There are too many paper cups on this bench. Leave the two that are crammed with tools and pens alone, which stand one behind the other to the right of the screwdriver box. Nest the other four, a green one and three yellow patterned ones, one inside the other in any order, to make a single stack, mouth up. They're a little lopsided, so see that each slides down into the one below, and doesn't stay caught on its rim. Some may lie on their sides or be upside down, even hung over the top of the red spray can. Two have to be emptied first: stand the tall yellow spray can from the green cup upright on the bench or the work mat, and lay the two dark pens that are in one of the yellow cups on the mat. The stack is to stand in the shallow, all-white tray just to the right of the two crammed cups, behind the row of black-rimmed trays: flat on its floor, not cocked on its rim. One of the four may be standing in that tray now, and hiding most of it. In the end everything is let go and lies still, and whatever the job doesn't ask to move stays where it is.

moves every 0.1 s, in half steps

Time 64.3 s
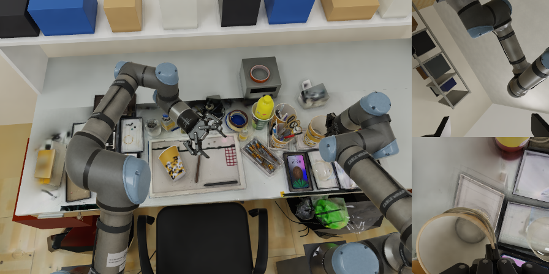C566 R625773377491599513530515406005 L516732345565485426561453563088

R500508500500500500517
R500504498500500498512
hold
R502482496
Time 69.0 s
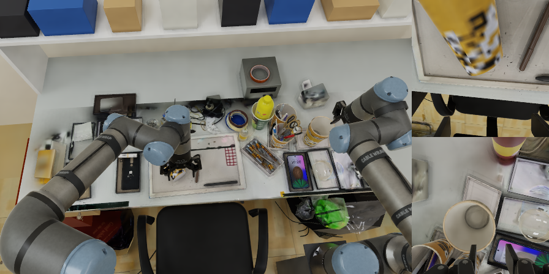C566 R625753376491599512530514406036 L481777335497595468598509518088

L470488566571464516500
L474478560567464512500
L477474552561466508500
L479472543552468505500
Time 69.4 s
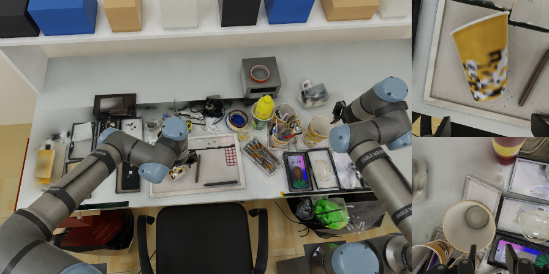C566 R625753376491599512530514406036 L478776343494600495594507535088

L482472535544472501500
L486476527536478500500
L491482519526484500500
L495488512516490499500
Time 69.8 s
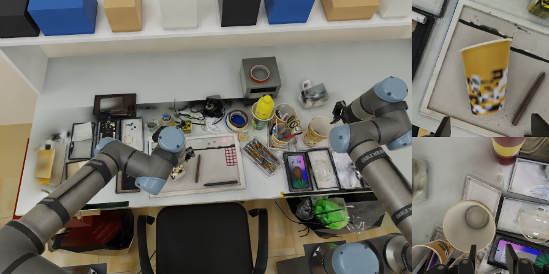C566 R625753376491599512530514406036 L476773346493599509590502544088

L496492506508494500500
L498496504
hold
hold
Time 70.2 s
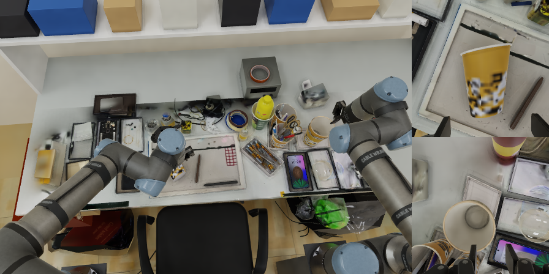C566 R625753376491599512530514406036 L475772347493599513589500546088

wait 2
R491496511500498498500
R460488537498492498500
R414478573494486494500
R360470609490478493500
R306466636487470491500
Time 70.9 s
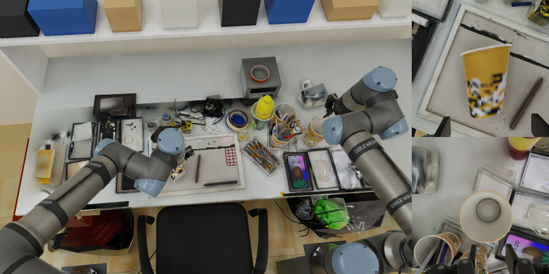C566 R619751381492599511534513407036 L475772347493599513589500546088

R335474612489474491500
R303478614487472491500
R282484608487470489500
R262490601487468489500
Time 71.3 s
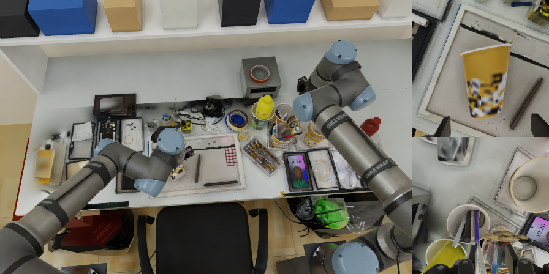C566 R593747398495600504547506412036 L475772347493599513589500546088

R310496576491474491500
R325502559493478490500
R366504538496484492500
R407506524496488494500
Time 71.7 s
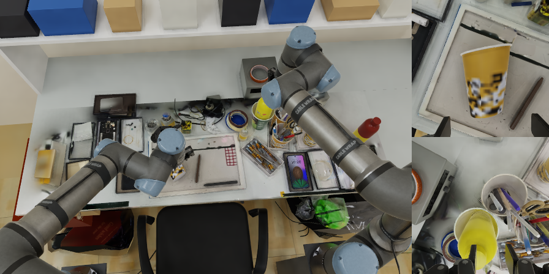C566 R571746406499600501555502417036 L475772347493599513589500546088

R441504514498492496500
R468504508
R486504503
R494504502
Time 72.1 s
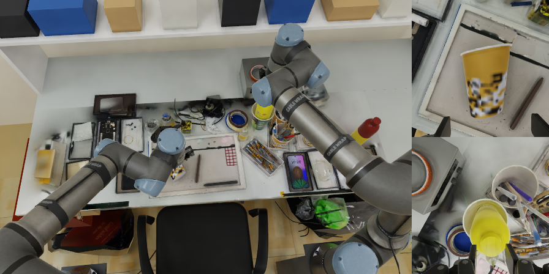C566 R565747407500600500557500418036 L475772347493599513589500546088

hold
hold
hold
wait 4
R500502498500502500519
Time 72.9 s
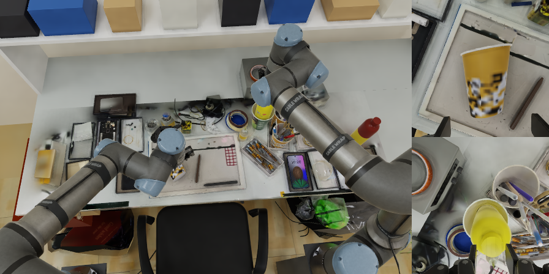C566 R565747408500600500558500418036 L475772347493599513589500546088

R500506498500502500519
R500516498500502500519
R500528496500500500519
R500538496500500500511
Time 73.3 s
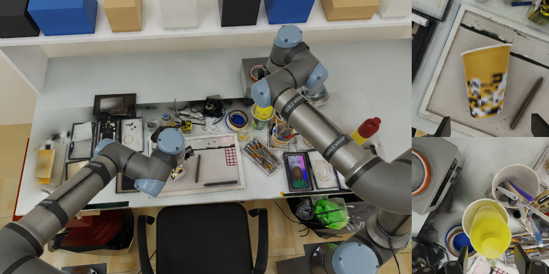C566 R565748407500600500557500418055 L475772347493599513589500546088

R498544494
R498548494
R498538494
R498528496498500500460
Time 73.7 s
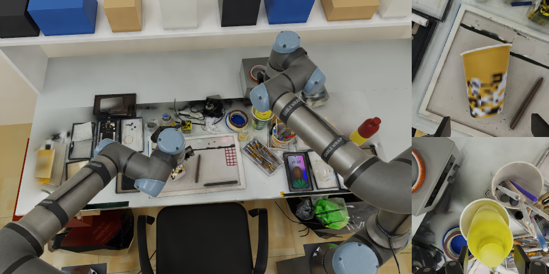C566 R565753407500600500557500418055 L475772347493599513589500546088

R498518498498500500460
R498510498498500500460
R498506498
R500502500500500500460
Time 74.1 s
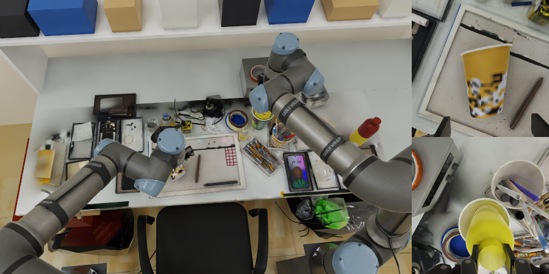C566 R565755407500600499557499418030 L475772347493599513589500546088

R500502500500500500469
R500502500500500500471
R500502500500500500471
R500470500500500500471
R500440500
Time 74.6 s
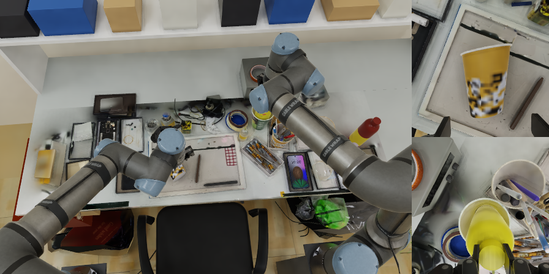C566 R565755406500600499557499418029 L475772347493599513589500546088

R500394500
R500352500
R498324498
R500356498
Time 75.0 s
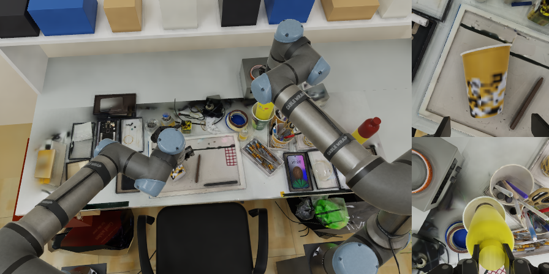C566 R565741407501600499557499418029 L475772347493599513589500546088

R498350494
R474362466
R450364439
R428366412
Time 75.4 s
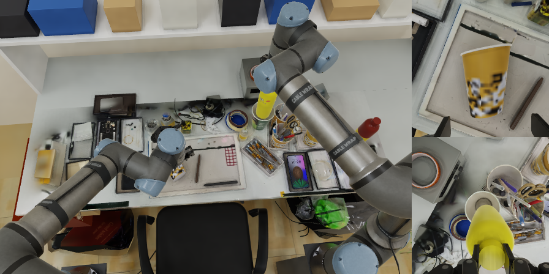C566 R562725403501600499557499418029 L475772347493599513589500546088

R437398424
R431402414
R450428437
R465448456
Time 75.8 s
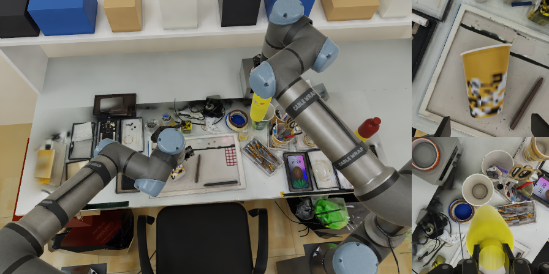C566 R554714394501600499557499418029 L475772347493599513589500546088

R480466473
R491480487
R496486492
R498490496
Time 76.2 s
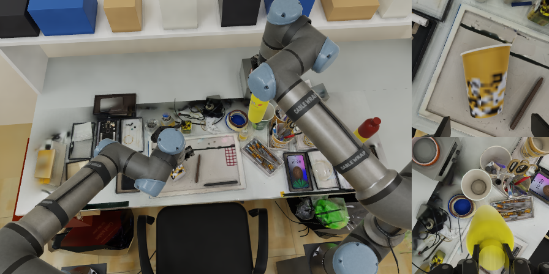C566 R552711392501600499557499418029 L475772347493599513589500546088

R500494500
hold
hold
R502502502
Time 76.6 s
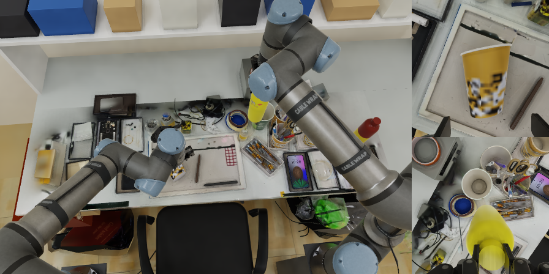C566 R552710391500600500557500418029 L475772347493599513589500546088

R502502502
R502504502
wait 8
R483516491
R448558465
R403614426
R370670382
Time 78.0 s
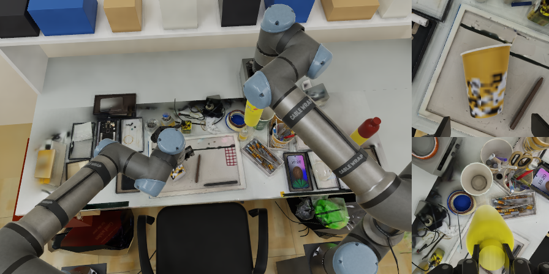C566 R549715389500600499557499418029 L475772347493599513589500546088

R391646392
R392668368
R407664361
R426644372
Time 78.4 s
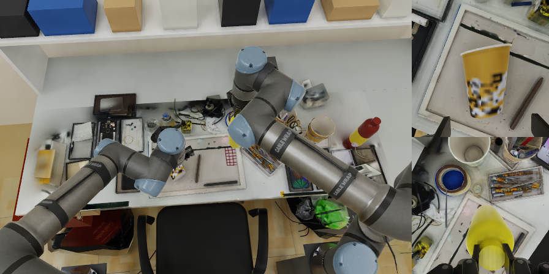C566 R533737373500600499557499418029 L475772347493599513589500546088

R450604405
R472564438
R486534467
R493514482
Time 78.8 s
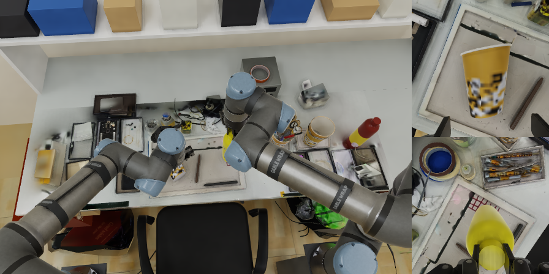C566 R529747364501600499557499418029 L475772347493599513589500546088

R496506492
R498500496
hold
hold
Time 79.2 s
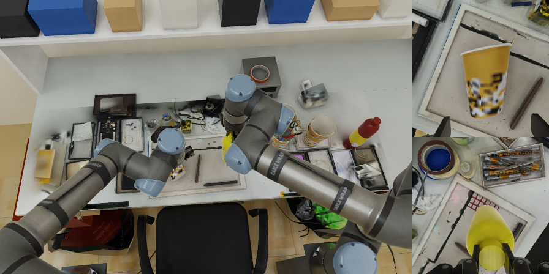C566 R529748363500600500557499418029 L475772347493599513589500546088

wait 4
R500512502
R500524502
R500536502
R502538500502500500490
R502536500
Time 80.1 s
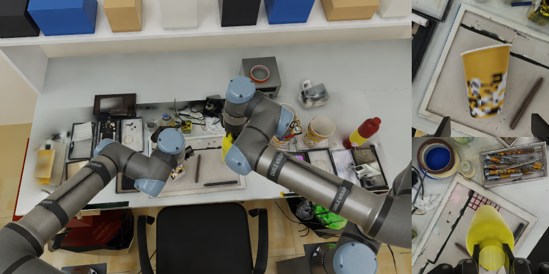C566 R528750363500600500557500418029 L475772347493599513589500546088

R502530500
R500526500
R500526500
R500520500500500500521
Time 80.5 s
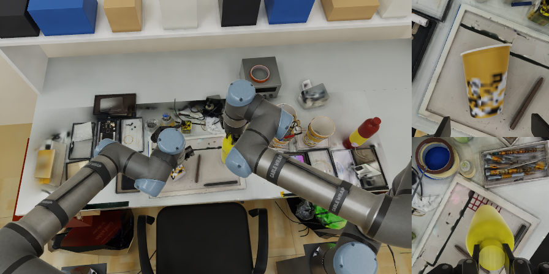C566 R529753363500600501557501418029 L475772347493599513589500546088

R500516500500500500521
R500512500500500500521
R500510500500500500521
R500508500500500498521
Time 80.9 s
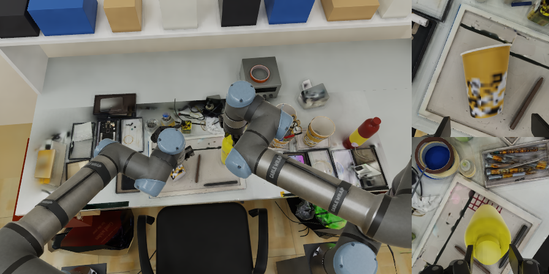C566 R528754363499600501557501418047 L475772347493599513589500546088

R502508500500500498506
R502484500500504498500
R504460502500508500500
R511428511500514500486
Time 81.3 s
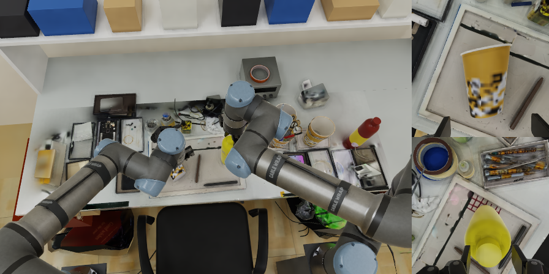C566 R529753363500600501556500417050 L475772347493599513589500546088

R519398521500518502486
R536388538502522502486
R549386549502524502490
R543412541502518502492
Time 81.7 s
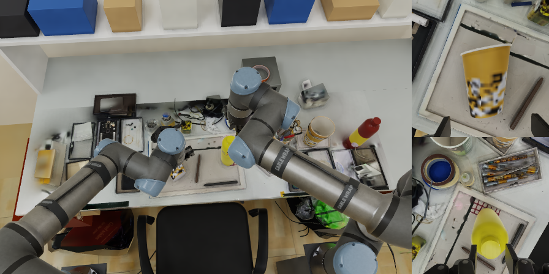C566 R532742367500600501549501413036 L475772347493599513589500546088

R532440532500512500500
R519464519500506500500
R511478509
R506488506
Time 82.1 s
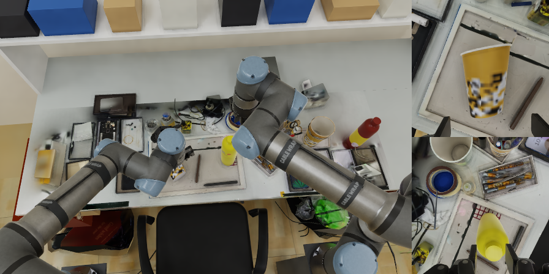C566 R535736370500600501546501411036 L475772347493599513589500546088

R502492504
R502496502
hold
hold
